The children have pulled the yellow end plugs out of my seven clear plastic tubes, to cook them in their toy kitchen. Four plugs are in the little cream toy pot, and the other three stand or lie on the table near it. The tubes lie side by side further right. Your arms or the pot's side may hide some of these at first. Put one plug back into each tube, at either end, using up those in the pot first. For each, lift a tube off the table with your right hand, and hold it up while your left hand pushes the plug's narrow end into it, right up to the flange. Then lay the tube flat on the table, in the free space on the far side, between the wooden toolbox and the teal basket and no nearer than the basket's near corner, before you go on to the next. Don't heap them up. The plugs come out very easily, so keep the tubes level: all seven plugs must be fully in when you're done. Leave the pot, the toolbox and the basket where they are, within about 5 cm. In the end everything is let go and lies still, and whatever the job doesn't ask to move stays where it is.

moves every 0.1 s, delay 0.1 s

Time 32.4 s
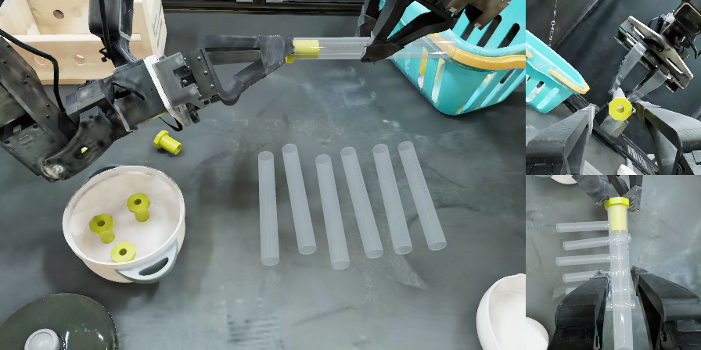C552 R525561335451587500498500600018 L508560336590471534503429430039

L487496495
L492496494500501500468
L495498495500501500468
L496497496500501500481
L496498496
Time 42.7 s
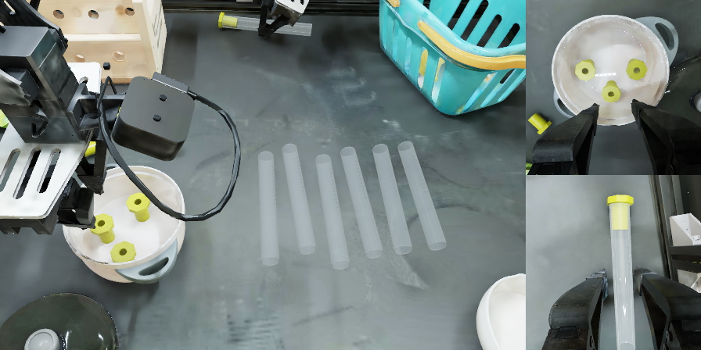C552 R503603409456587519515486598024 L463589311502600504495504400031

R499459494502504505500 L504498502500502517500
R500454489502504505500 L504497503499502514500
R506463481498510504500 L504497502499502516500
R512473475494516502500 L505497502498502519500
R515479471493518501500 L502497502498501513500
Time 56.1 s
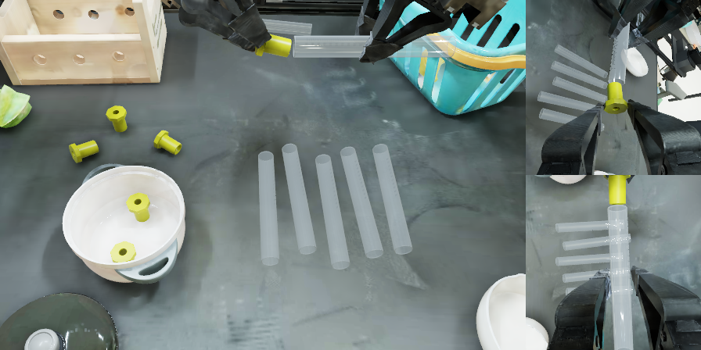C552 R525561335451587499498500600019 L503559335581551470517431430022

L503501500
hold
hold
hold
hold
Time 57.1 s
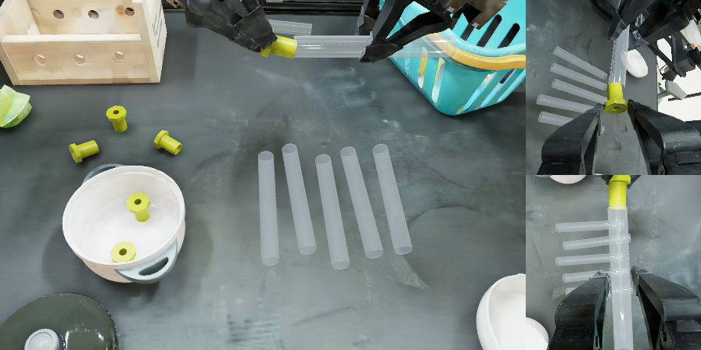C552 R525561335451587499498500600019 L504559335581551469516431429022

L500495499
L500495499
L500495499
L501495500
L502495499
L503496500
L503498500
L503499500
L502499499
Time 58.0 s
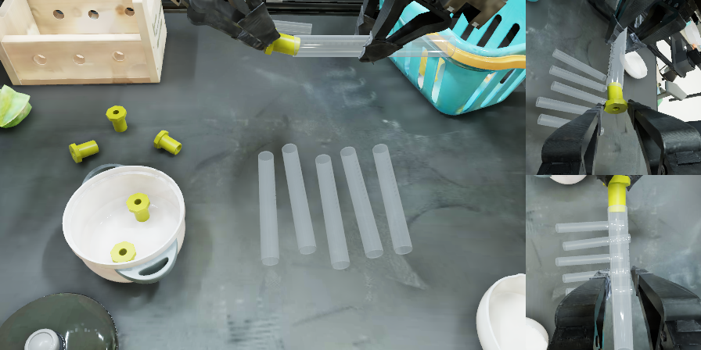C552 R524561335451587499498500600019 L505558335581550470516432429022

L502499500
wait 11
L500501499500499499490
L501500500500497498490
L501503500500498495490
L500506499500499492490
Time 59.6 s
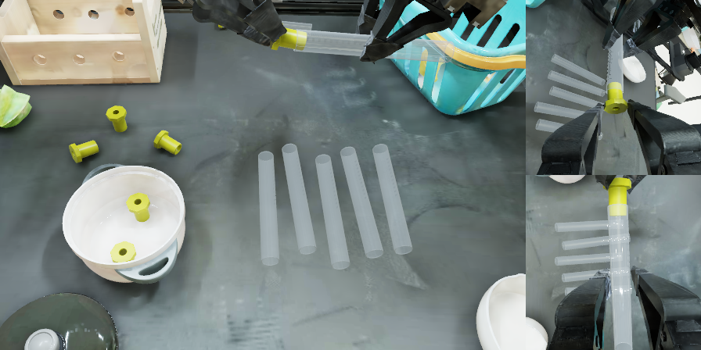C552 R525561335451587499498500600019 L507557335584547471514431429022

L500509500500499491490
L501512501499499491490
L502511500498499493490
L502510501498499494490
L503508501498499495490
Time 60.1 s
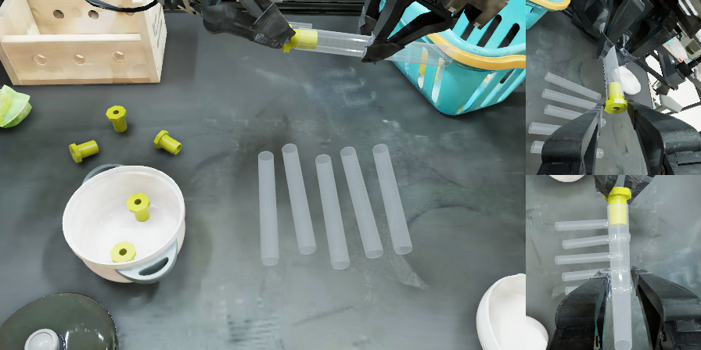C552 R525561335452588499498500600018 L509558335590534472504431428022

R498499500 L503507501498499497490
R498498499 L502507500
R498498499 L502506499
R498498499 L500506499
R498498499 L500505499
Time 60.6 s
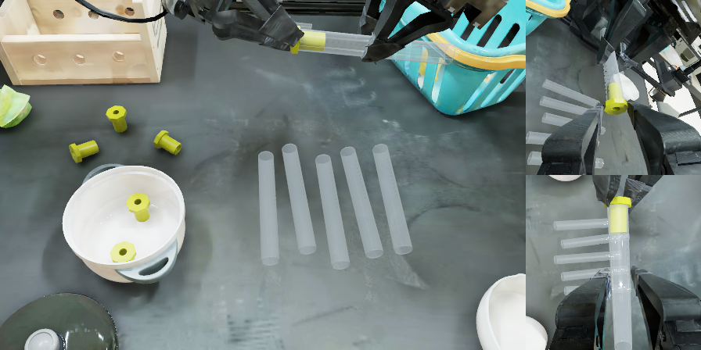C552 R525561336452588500499500600018 L511559335591530473502430429022

R498498499 L500504499
R498498499 L500504499
R498498499 L500504499
R498498499 L500503498
R498498499 L500503498
R498498499 L500503498
R498498499 L500503498
R498498499 L500503498
R498498499 L500503498
R498498499 L500503498
R498498499 L500503498
R498498499 L500503498501501500525
R498498499 L500503498501501500525
R498498499 L499504498501501501520
L498503502
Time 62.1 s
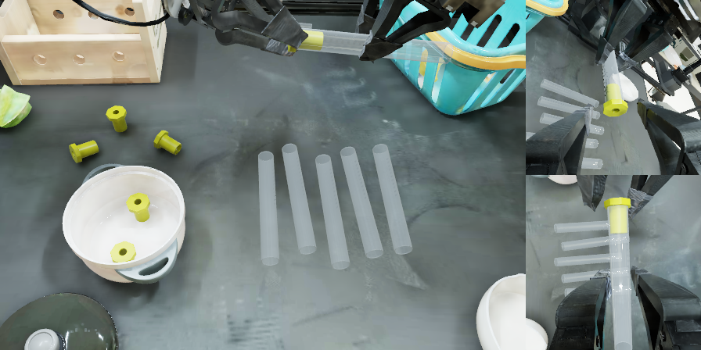C552 R525561336451587500499500600018 L511559334591530472502430429046

L498502503
L499502503
L499501502
L484502500497500502485
L469503498494500504485
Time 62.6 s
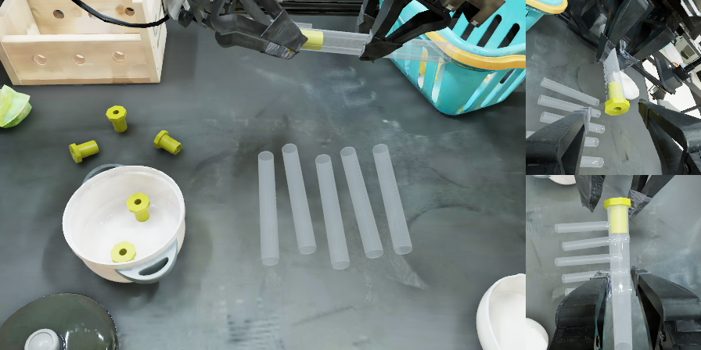C552 R525561335451587499499500600018 L510560334590531471502430429040

L464502497493500504491
R496507513501501499490 L472502495492500506500
R492514526502502499490 L479506493489500508500
R490518536503503499490 L483507491488500509500
R490519540503505499490 L484508491489500510500
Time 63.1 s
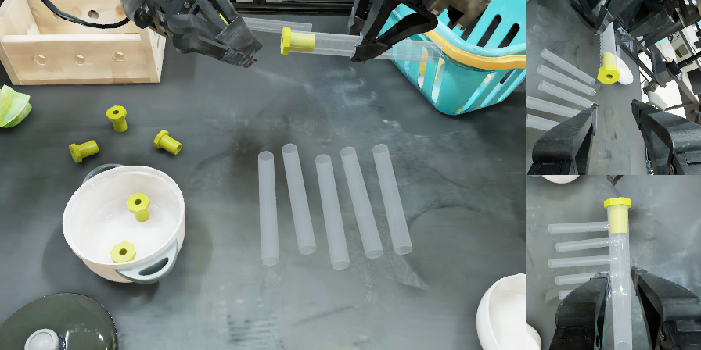C552 R522564341452588501499498600018 L500562332587536467510420440031

R490520540502504499490 L485508492489500510500
R490520539502504499490 L485508492489500510500
R490519540502504499490 L485509492489499511500
R489519540502504499490 L486509492490499511500
R490518540502504499490 L486508491490499511500
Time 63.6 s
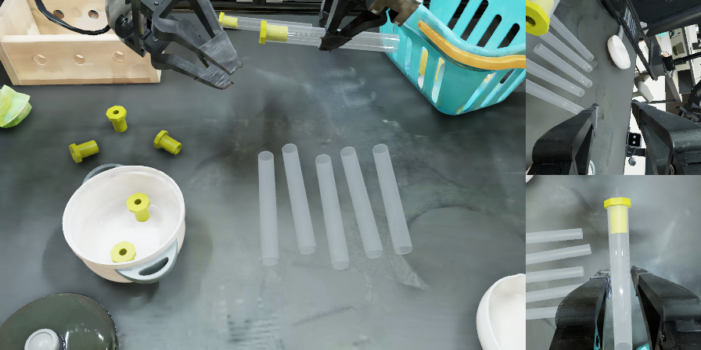C552 R517573356454589506503495600018 L496565329581543460524414455031

R491518540503504499490 L485508491490499511500
R491518540503504499490 L485509492491499512500
R491518540503504499490 L486509492491499512500
R491518540503503499490 L486508492491498512500
R491517542503503499490 L487507493492498512500
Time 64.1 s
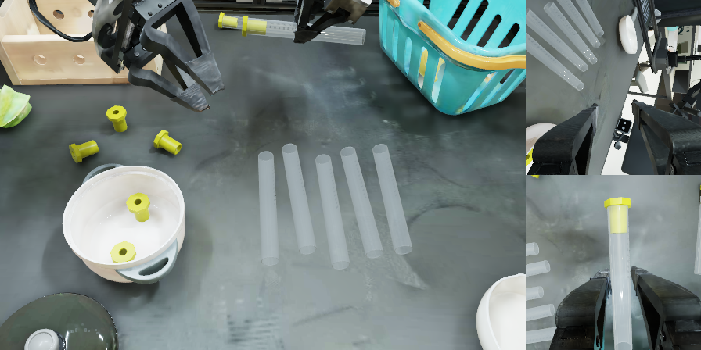C552 R512582372456589511507491599018 L491568325573551455540414468031

R492517541503503499490 L487507493492498512500
R492517541503504499490 L487507492493498513500
R491517540503504499490 L488506491493498513500
R492515538503504499490 L490505492494498512500
R492516538502503499490 L489505490494498513500
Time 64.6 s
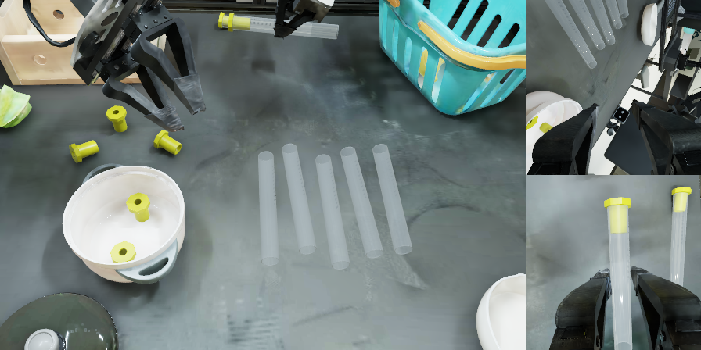C552 R508590387459590515510488599018 L486573323564560451559422481031

R492517539502503499490 L489505489494498515500
R496513532502503499490 L491504491495499512500
R497515526502503499490 L490505490496498513500
R495518522501502498490 L488508490495496517500
R494519516 L485510487496495520500
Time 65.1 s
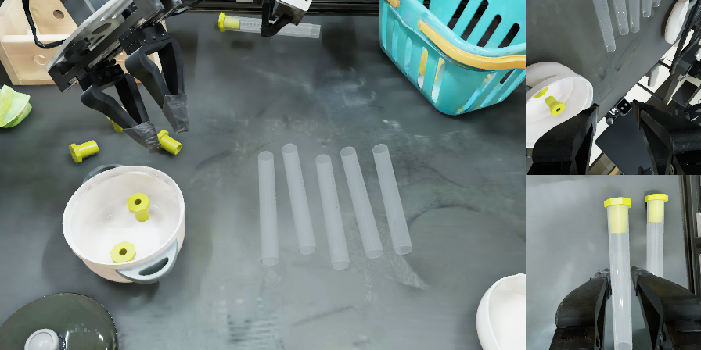C552 R504600398462591518512486598018 L481576319551568448577436492031

R497517512499501499490 L485510486497496520500
R497509508 L485511486498496520500
R497503507 L484512487499495521500
R500500505 L484514487500495522500
R502500504 L485515487501495521500
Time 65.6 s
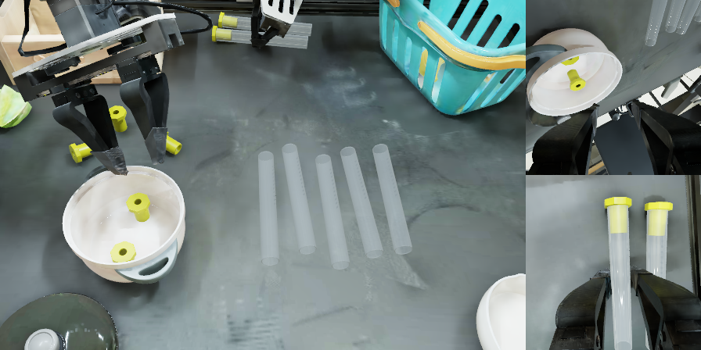C552 R501604401463591517512486598018 L474580314532580449593464502031

R503499503 L490511491502497514500
R504500503 L493510492502499510500
R504500503 L496510494501500508500
R504500503 L496512492500500507500
R503500502 L497510493500500506500
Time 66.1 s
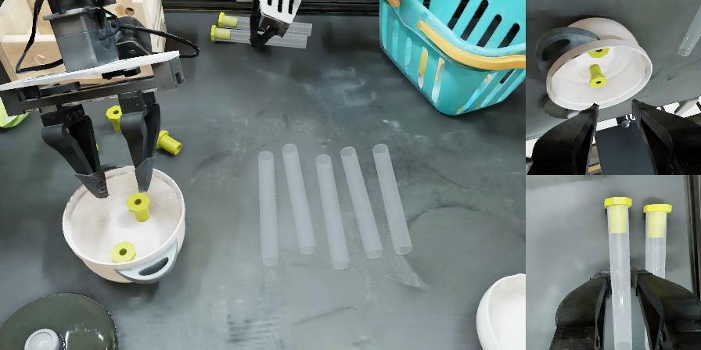C552 R501604401463591517512486598018 L471585311519585451598480504031

R503500502 L497509493500500506500
R504501502 L496509494501500506500
R504501502 L497509494501500506500
R503500501 L497508494500500505500
R503500501 L498505495500501503500
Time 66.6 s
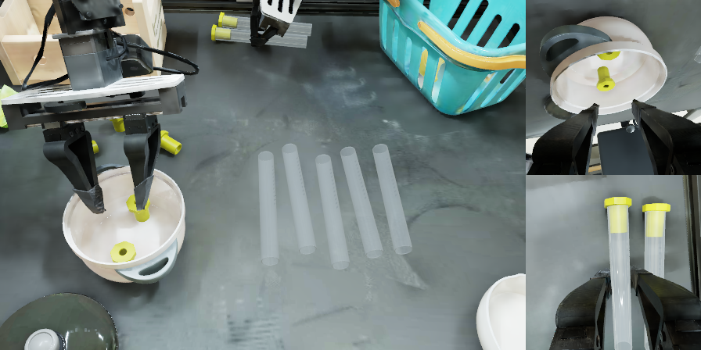C552 R501604401462591517512486598018 L470588309513587452599487504031

R503500501 L498503498
R502500501 L499502499
L499502499
L499502499
L499502499
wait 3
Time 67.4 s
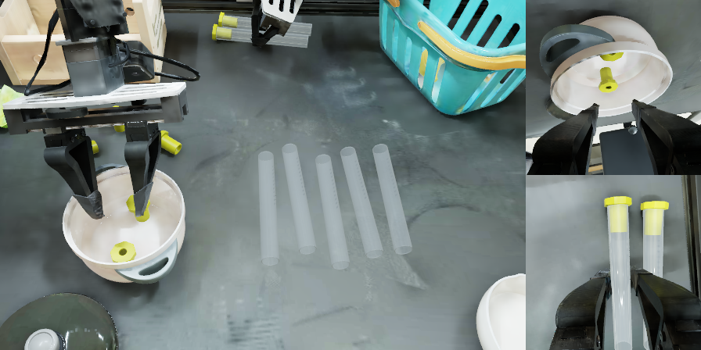C552 R501604401463591517513486598018 L470589308512587452599488503031

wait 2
R500500500500500500514 L499504498499500502500
R500500500501500500507 L499509496499501503500
L500511495499502504500
R498500497 L501511494499502504500
R497496497 L501510495499502503500
